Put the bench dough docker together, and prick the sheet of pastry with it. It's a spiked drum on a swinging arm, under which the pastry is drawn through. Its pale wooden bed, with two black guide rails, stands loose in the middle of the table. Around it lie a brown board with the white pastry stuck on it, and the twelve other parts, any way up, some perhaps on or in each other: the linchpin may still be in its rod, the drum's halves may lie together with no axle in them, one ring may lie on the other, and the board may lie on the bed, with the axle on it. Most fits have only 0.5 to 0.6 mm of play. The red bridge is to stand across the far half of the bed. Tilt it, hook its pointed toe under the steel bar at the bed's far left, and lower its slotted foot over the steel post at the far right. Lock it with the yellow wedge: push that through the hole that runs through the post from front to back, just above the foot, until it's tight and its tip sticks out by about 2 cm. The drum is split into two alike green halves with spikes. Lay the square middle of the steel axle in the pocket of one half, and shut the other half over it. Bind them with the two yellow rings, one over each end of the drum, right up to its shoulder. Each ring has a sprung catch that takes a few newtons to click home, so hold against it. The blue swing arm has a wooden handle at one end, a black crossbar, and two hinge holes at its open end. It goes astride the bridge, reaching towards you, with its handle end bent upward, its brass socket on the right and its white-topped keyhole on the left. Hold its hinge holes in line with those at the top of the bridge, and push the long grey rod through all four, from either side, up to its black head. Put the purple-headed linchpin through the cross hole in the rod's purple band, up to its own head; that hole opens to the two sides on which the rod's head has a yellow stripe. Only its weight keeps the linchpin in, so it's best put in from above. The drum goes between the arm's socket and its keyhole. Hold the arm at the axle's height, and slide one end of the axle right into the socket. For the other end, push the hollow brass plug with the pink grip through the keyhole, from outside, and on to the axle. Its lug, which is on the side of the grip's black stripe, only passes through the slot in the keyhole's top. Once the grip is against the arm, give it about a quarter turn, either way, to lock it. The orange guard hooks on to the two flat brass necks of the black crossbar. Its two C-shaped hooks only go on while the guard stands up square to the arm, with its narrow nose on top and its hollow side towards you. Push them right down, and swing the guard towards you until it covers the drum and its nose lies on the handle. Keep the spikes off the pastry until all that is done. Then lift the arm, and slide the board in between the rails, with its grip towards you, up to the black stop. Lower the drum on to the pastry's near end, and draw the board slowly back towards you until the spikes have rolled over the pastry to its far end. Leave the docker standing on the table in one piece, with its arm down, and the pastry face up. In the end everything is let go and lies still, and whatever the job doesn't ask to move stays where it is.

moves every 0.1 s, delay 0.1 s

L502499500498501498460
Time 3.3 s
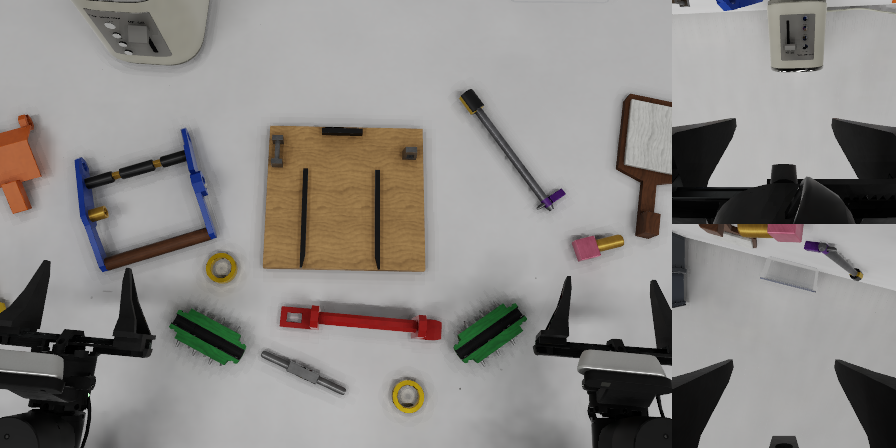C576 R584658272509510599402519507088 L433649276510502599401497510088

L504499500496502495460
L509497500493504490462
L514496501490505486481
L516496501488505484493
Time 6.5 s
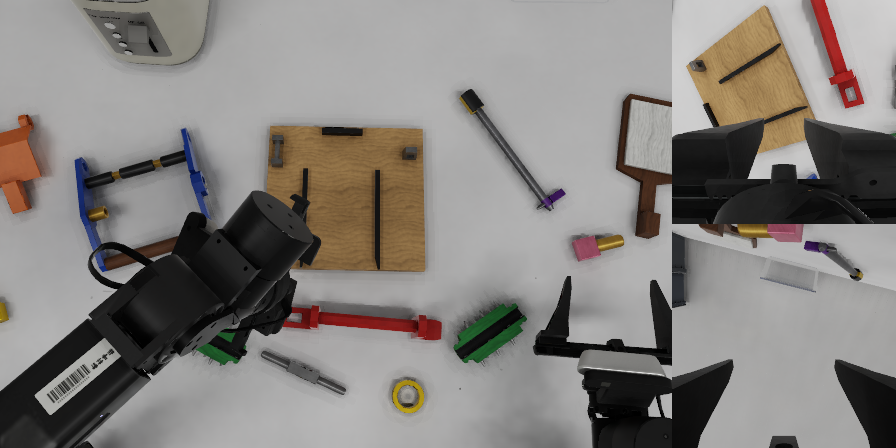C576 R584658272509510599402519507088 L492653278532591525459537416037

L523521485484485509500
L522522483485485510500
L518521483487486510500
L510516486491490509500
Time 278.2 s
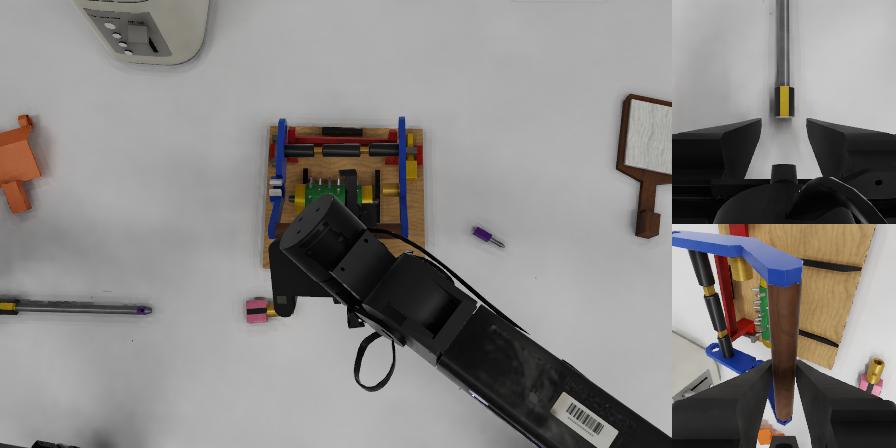C576 R503655289482587546498546411019 L381679270550587499497501400041

R498506501
R499507501
R499503501
R500501501
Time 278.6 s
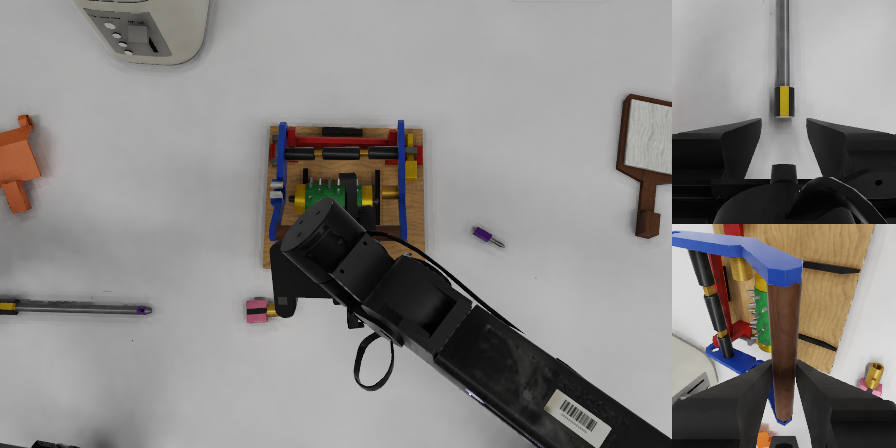C576 R503657289482587546498546411019 L381679270550587499497501400041

hold
R501500501
hold
R501499500
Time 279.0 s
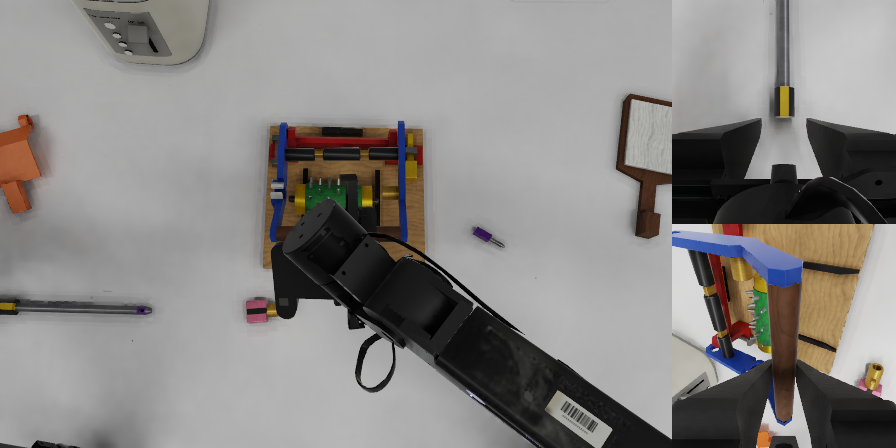C576 R503657289482587546498546411019 L381679270550587499497501400041

R501501500501500501490
R501503501501500502490
R501504501501500503490
R501504501500500504490
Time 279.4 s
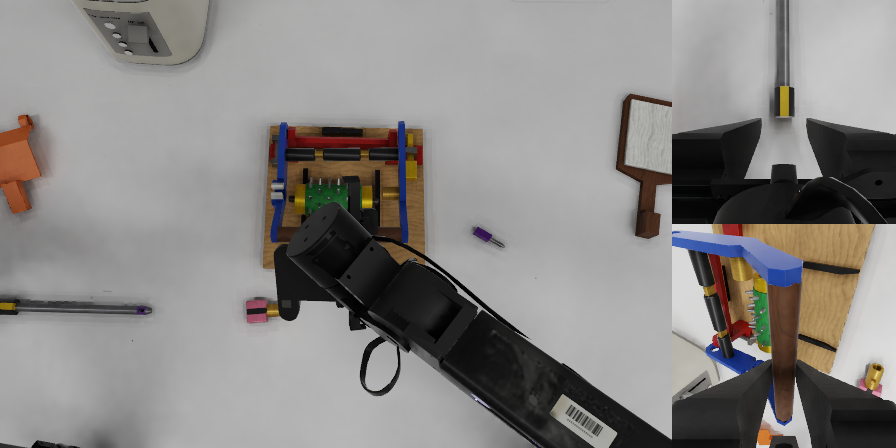C576 R503658289480586547497547412019 L381679270550587499497501400041

R501503501500500504490
R501503501500500504490
R500505501
R500507501
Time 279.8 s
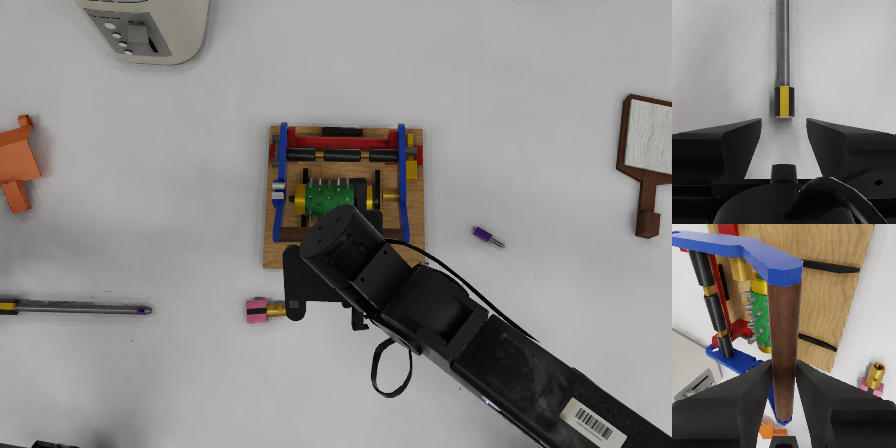C576 R503659289476585547495547412019 L381679270550587499497501400041

R499508500
R499508500
R499509501
R498509501
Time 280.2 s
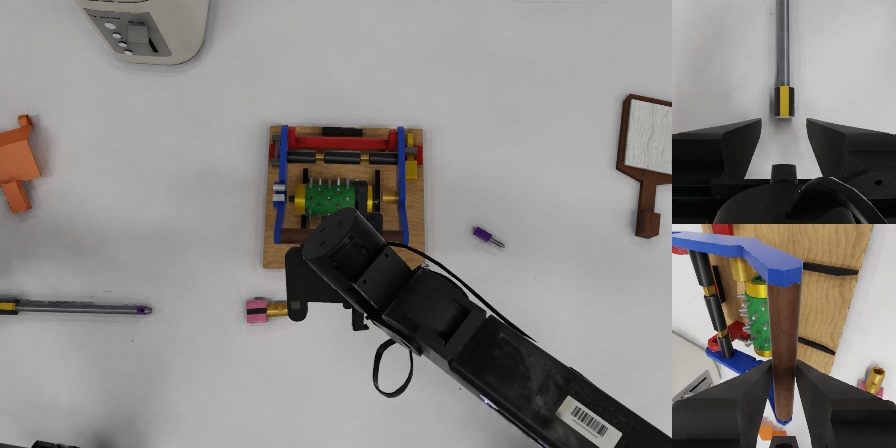C576 R504661289476585547495548412019 L381679270550587499497501400041

R498506501
R498503501
R498502501
R498502501
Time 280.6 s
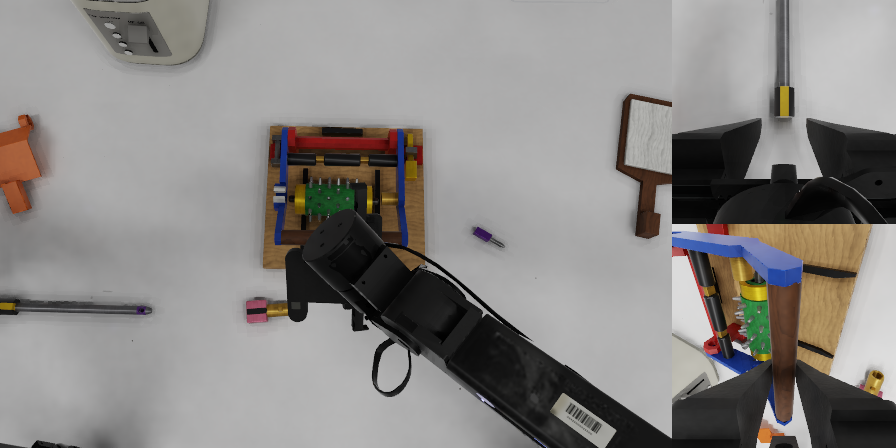C576 R504663289476585547495547412019 L381679270550587499497501400041

R499502500
hold
hold
hold
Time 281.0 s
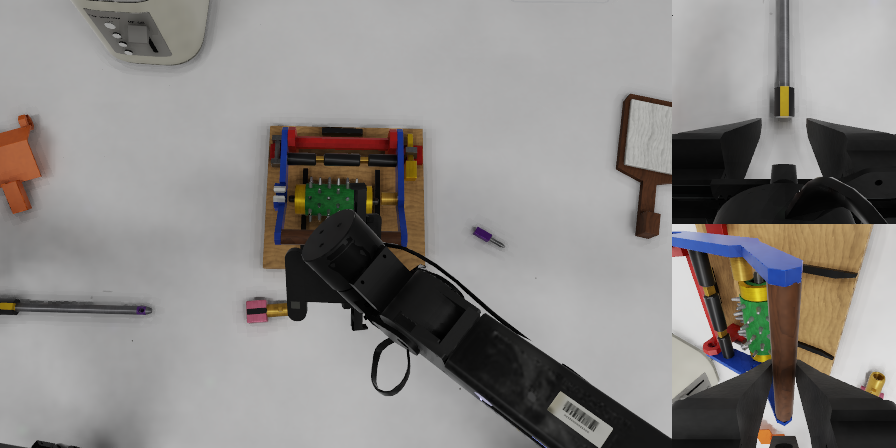C576 R503663289476585547495548412019 L381679270550587499497501400041

hold
L503506500
L506512500
R500500500 L507514501
L505513502
R500500500500501500490 L504510503
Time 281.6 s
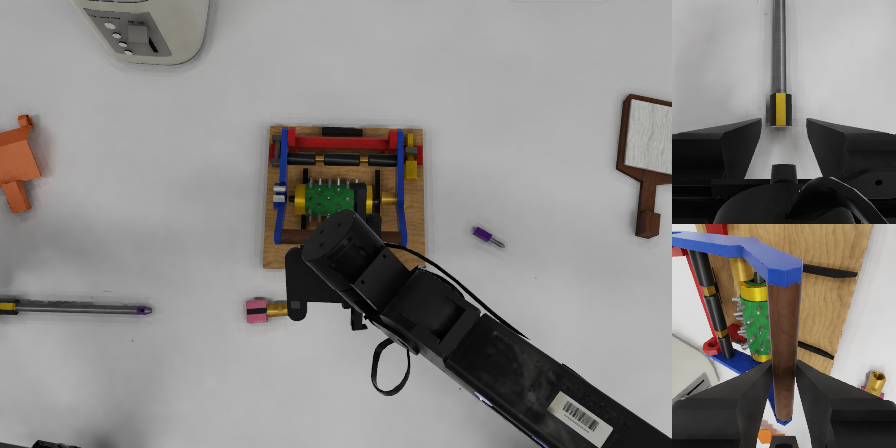C576 R503663289476585547495547412019 L384683269551586498496500400041

L502507503
L502506503
L502506503
L503505503
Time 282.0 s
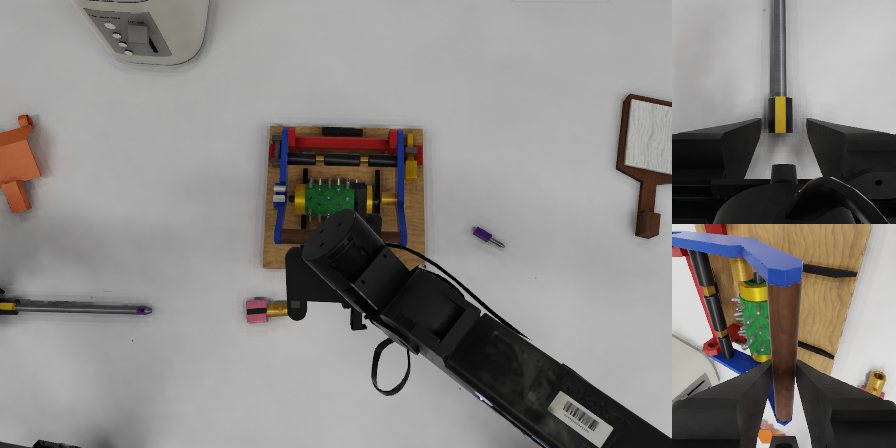C576 R503663289476585547494547412019 L385687269550586498497500400041

L503505503
L502504503
L500502503
L499501502
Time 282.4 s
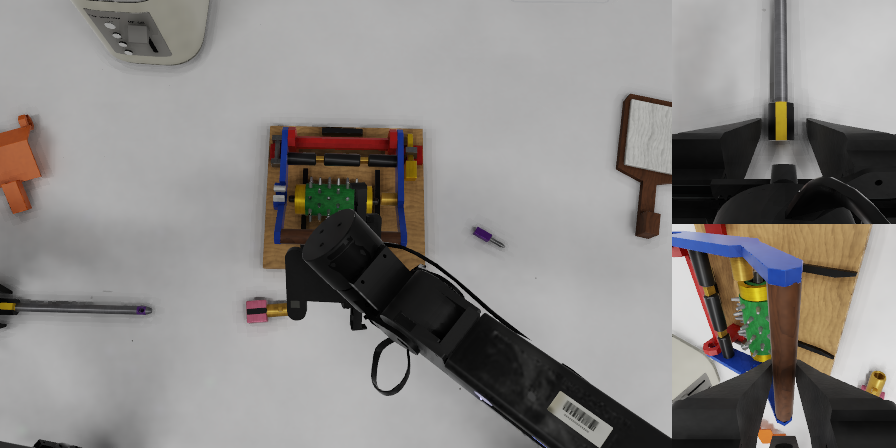C576 R503663289476585547494547412019 L387688269550586498497500400041

L499500502
L499500502
L499501502
L499500502
L499500502
L499500502
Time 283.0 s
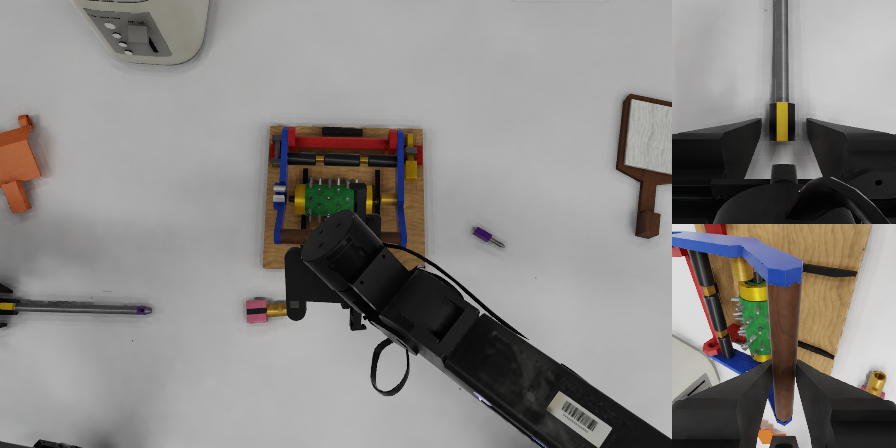C576 R503663289476585547494547412019 L387688269550586499497500400041

L499500501
hold
L499500500500500500460
L499500500500500500460
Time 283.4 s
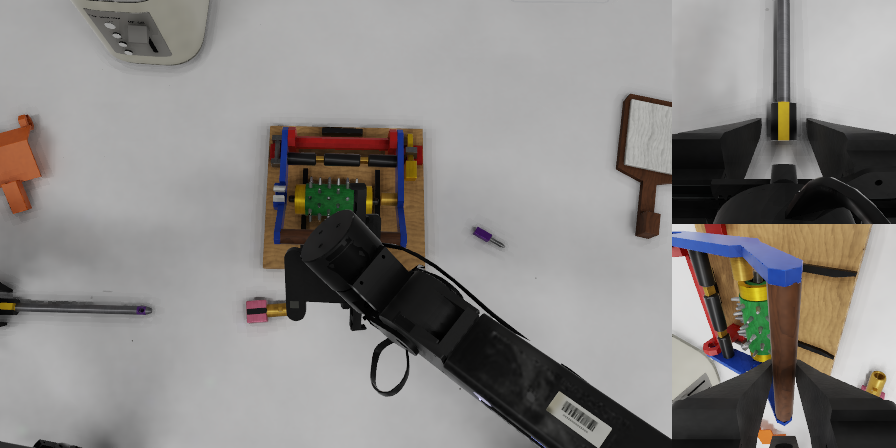C576 R503663289476585547494547412019 L386688270550587500497501400034

L500500500499500500473
L500500499499500500479
L500500499500500500479
L500500499500500500479
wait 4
L500495500
L500491500
L501481501
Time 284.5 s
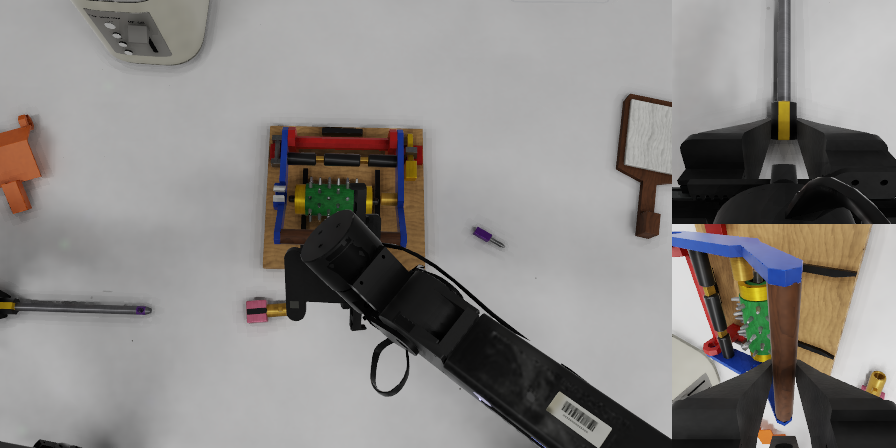C576 R503663289476585547494547412019 L386688270549587499497501400022

L503473502
L506475515501499500490
L509480528503499500490
L508489522
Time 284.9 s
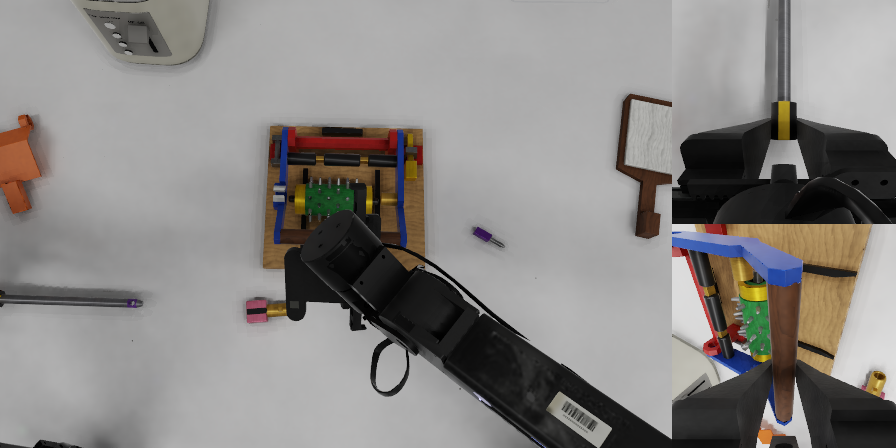C576 R503663289476585547494547412019 L386680274547588500497502400022

L510493523503499499490
L512495529503499500490
L515494539505499500490
L510496527503498499490
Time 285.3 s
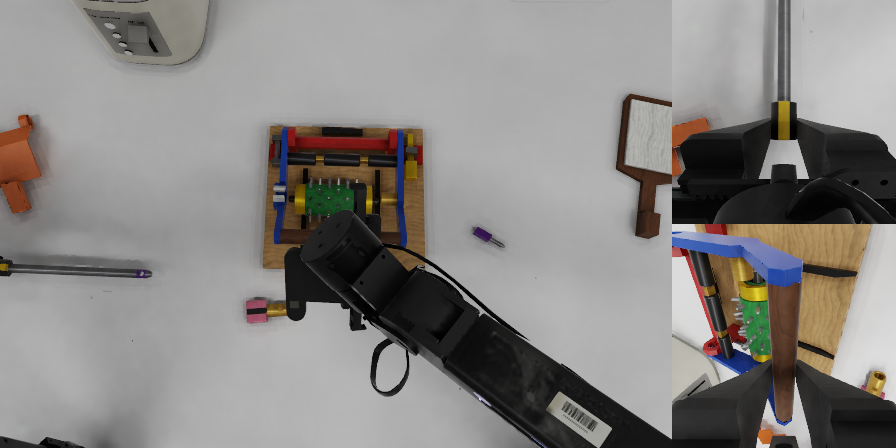C576 R503663289476585547494547412019 L389677284545589504497506400022

L511496525503498499490
L515495530504499499490
L520494538506500499490
L514495526504499498490
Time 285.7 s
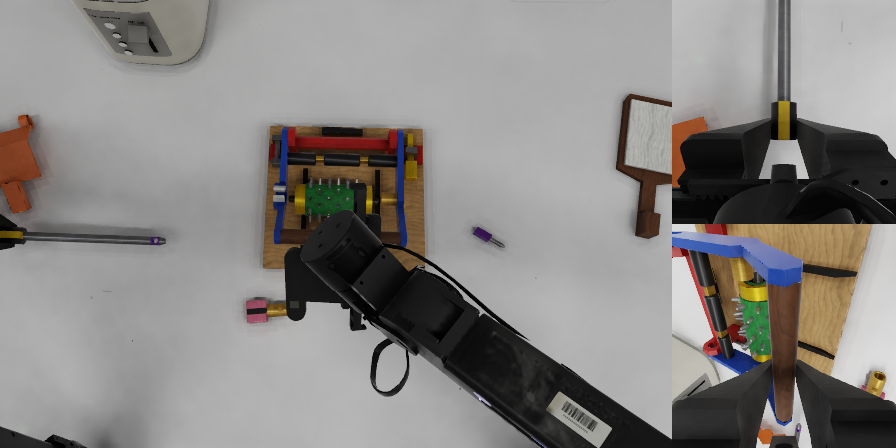C576 R503663289476585548494547412019 L393676294544590507498510400022

L514495523504499498490
L518494527504499498490
L525492535505500498490
L518494524504500497490
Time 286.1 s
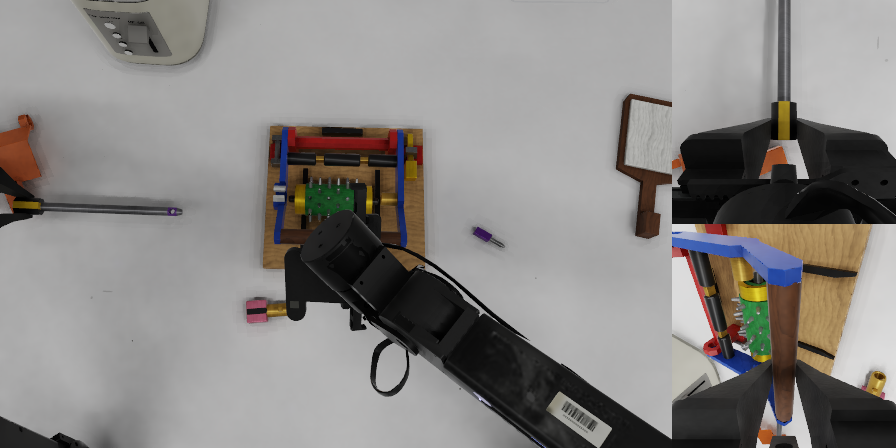C576 R503663289477585548494548412019 L399674304544589511498514401022

L518494521504499497490
L522493525504499497490
L529491532506500496490
L521494522504500496490
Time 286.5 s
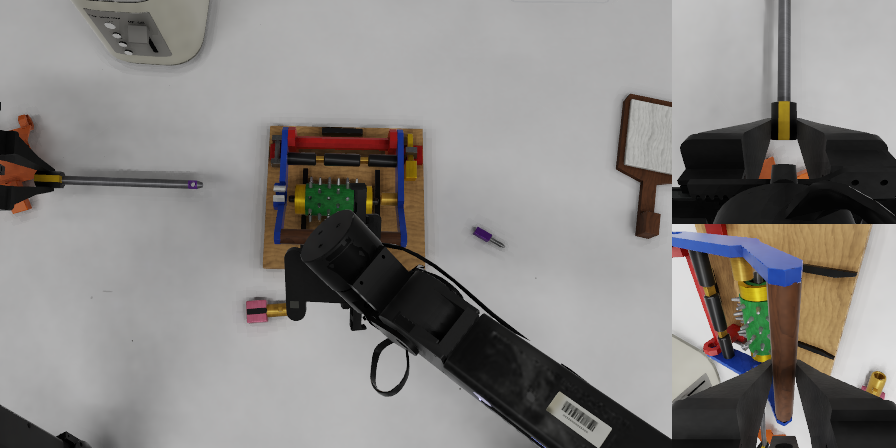C576 R503663289477585548494548412019 L406672312545588515498518402022

L520493519503500496490
L525492522504500496490
L533490526505501496490
L524492519504501496490
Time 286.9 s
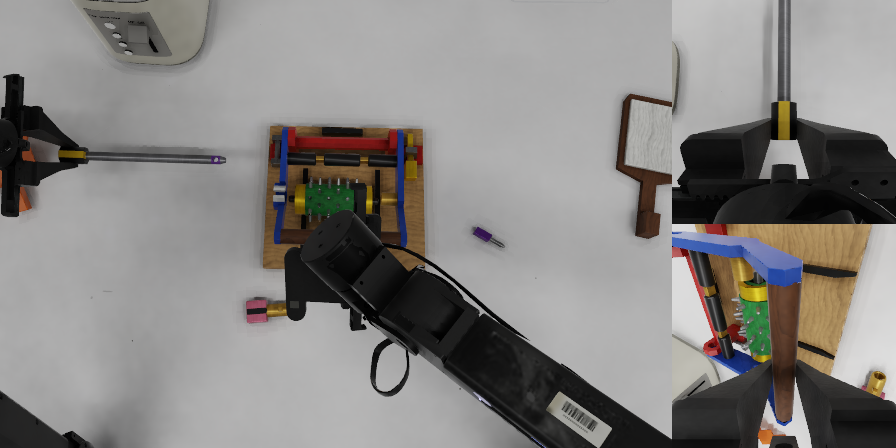C576 R503663289477585548494548412019 L415670320548586518498521402022

L520496515503501496490
L520498514502500496490
L523498515503501496490
L519497512503501496490
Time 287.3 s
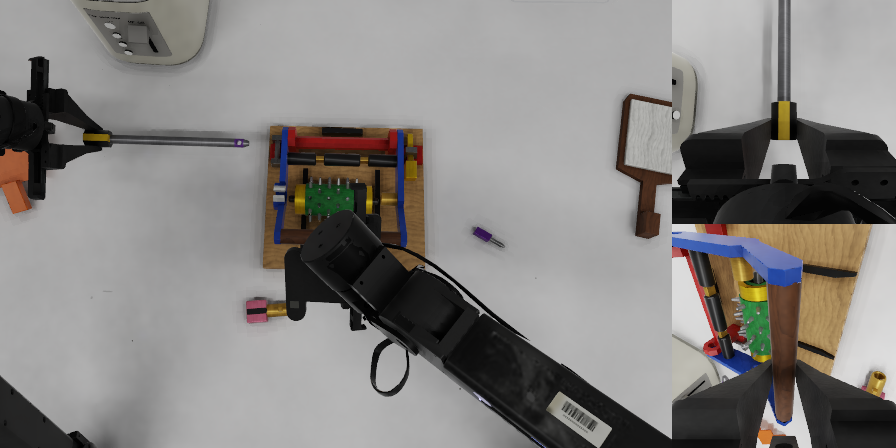C576 R503663289477585548494548412019 L422669325550584519498524403022

L513501508502500497490
L511504505
L511506504
L510504504
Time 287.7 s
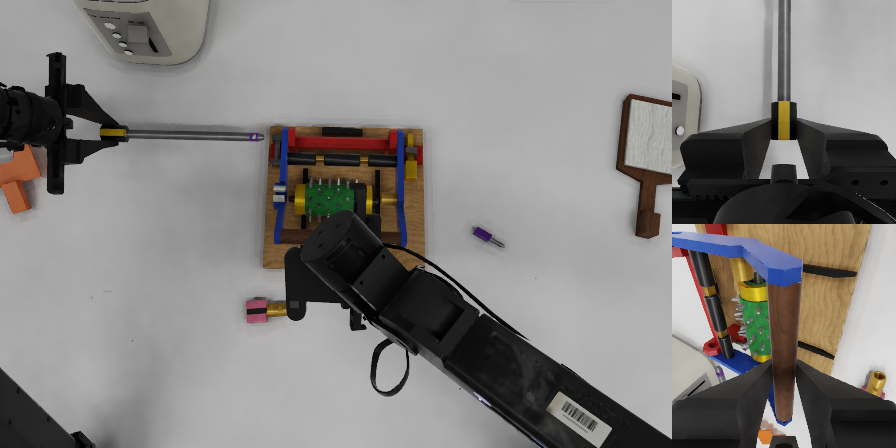C576 R503663289477585548494548412019 L426671326551584520498524403022

L508502505503501499490
L507502504503501499490
L508502503
L507501503
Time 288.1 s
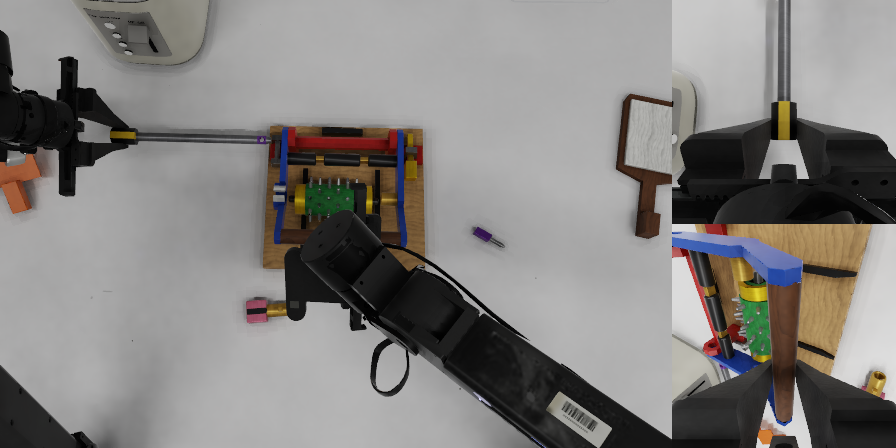C576 R503663289477585548494548412019 L428673327551583520498524403022

L505499504
L503497504
L503497503
L502497503
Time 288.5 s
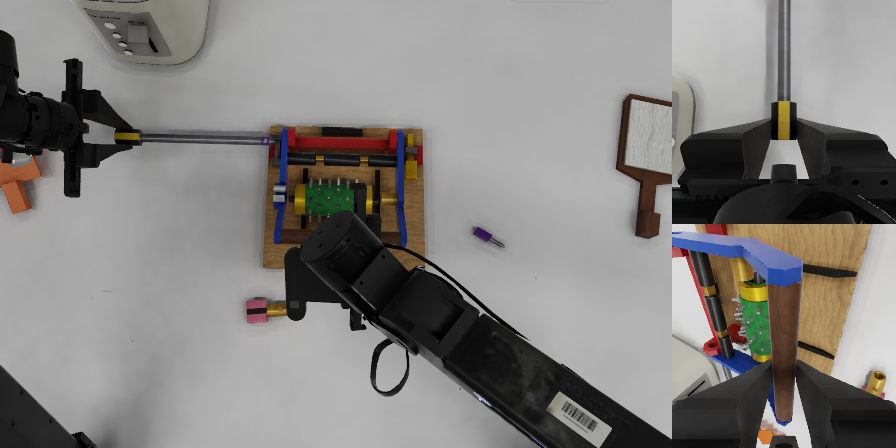C576 R503663289477585548494548412019 L429674327551583520498525403022

L502497503
L503497502
L502497502
L502498501
